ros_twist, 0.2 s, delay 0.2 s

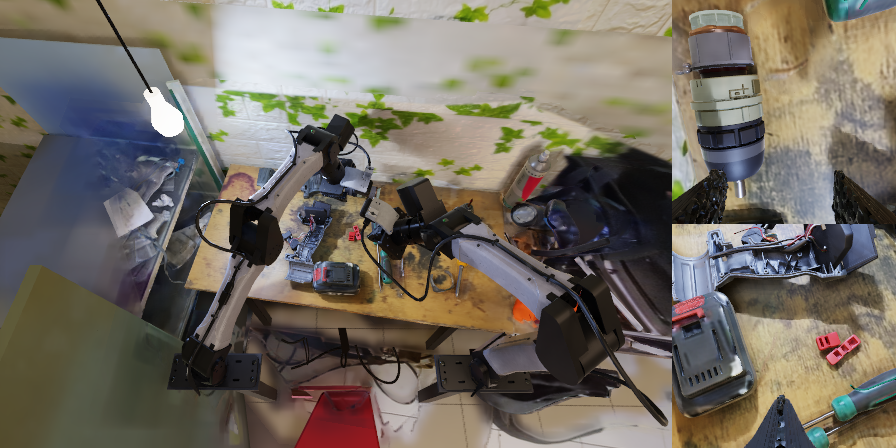R 279 -59 140, 26 60 -76, 91 -41 -2, 0. L 463 3 69, 10 -30 -95, -93 31 -20, 54. Camera -112 5 906, 49 3 -87, 1 -100 -2

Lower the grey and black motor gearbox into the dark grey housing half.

right_twist: {linear: {x: 0.000, y: 0.000, z: 0.000}, angular: {x: 0.00, y: 0.00, z: 0.00}}
right_gripper: {position: 0.000}
left_twist: {linear: {x: 0.013, y: -0.012, z: -0.052}, angular: {x: -0.01, y: -0.03, z: -0.03}}
left_gripper: {position: 0.054}
